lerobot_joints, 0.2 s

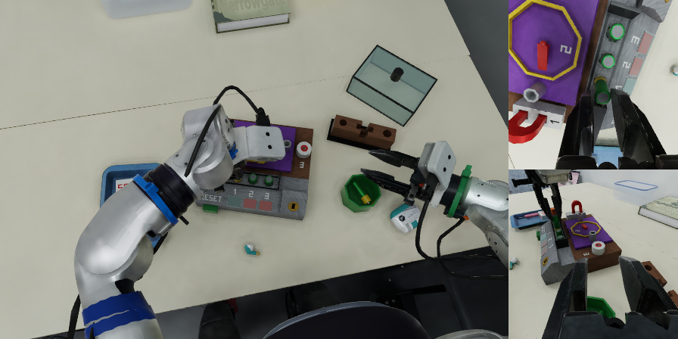R joints 10 -67 -2 -10 56 -3 42, 273 -190 125, 64 73 -26, 75 -66 0, 26. L joints -90 29 -73 19 -12 50 -74, 327 20 85, 0 -17 -99, -99 12 -2, 14. Camera 104 41 686, 34 -8 -94, -23 -97 0
{"right_j1.pos": 9.9, "right_j2.pos": -67.0, "right_j3.pos": -2.4, "right_j4.pos": -10.0, "right_j5.pos": 55.7, "right_j6.pos": -3.0, "right_j7.pos": 42.4, "right_grip.pos": 32, "left_j1.pos": -90.1, "left_j2.pos": 29.1, "left_j3.pos": -72.9, "left_j4.pos": 19.2, "left_j5.pos": -12.2, "left_j6.pos": 50.4, "left_j7.pos": -74.4, "left_grip.pos": 17}

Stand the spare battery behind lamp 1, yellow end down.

{"right_j1.pos": 9.9, "right_j2.pos": -67.0, "right_j3.pos": -2.4, "right_j4.pos": -10.0, "right_j5.pos": 55.7, "right_j6.pos": -3.0, "right_j7.pos": 42.4, "right_grip.pos": 33, "left_j1.pos": -89.3, "left_j2.pos": 28.6, "left_j3.pos": -73.6, "left_j4.pos": 20.1, "left_j5.pos": -12.7, "left_j6.pos": 49.4, "left_j7.pos": -73.2, "left_grip.pos": 0}
